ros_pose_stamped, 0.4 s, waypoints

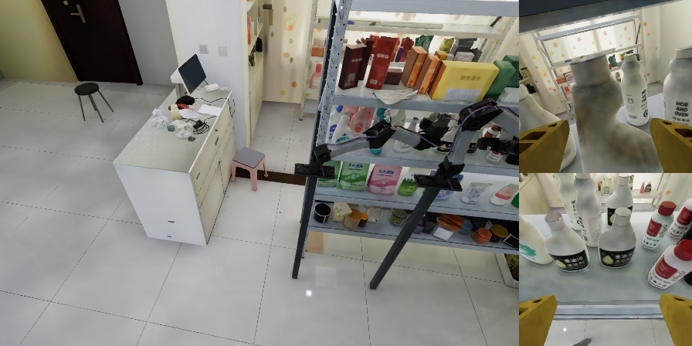R 136 -530 178, 87 0 -50, 0 -100 0, 94. L 298 -311 176, 96 -26 4, -25 -95 -20, 75. Camera -1119 448 1031, 72 10 -69, 14 -99 0
right_pose: {position: {x: 0.1360, y: -0.5304, z: 0.1777}, orientation: {x: -0.867, y: 0.001, z: -0.499, w: 0.001}}
right_gripper: {position: 0.0940}
left_pose: {position: {x: 0.2979, y: -0.3110, z: 0.1762}, orientation: {x: 0.674, y: -0.158, z: 0.721, w: 0.024}}
left_gripper: {position: 0.0747}

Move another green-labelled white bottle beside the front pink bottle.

right_pose: {position: {x: 0.1360, y: -0.5303, z: 0.1777}, orientation: {x: -0.866, y: 0.001, z: -0.500, w: 0.002}}
right_gripper: {position: 0.0939}
left_pose: {position: {x: 0.3145, y: -0.3112, z: 0.1719}, orientation: {x: 0.677, y: -0.148, z: 0.721, w: 0.027}}
left_gripper: {position: 0.0751}
